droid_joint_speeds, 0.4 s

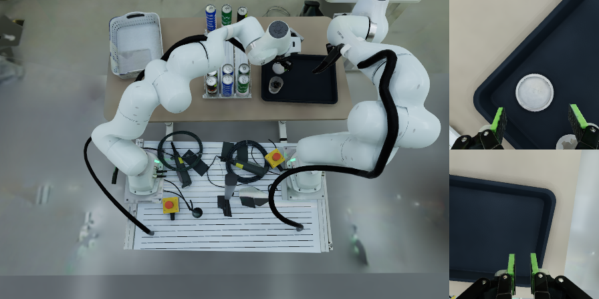R joints 7 -19 -18 -135 -7 118 -10, 438 -504 153, 0 0 -100, 8 -100 0, 19. L joints -42 46 -22 -68 23 129 -22, 468 -274 63, 21 -22 -95, -71 -70 0, 84. Camera -242 6 1151, 24 0 -97, -1 -100 0

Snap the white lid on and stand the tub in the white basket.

[0.00, 0.00, 0.00, 0.00, 0.00, 0.00, 0.00, 0.77, -0.08, 0.29, 0.06, 0.32, 0.02, -0.02, 0.04, 0.00]
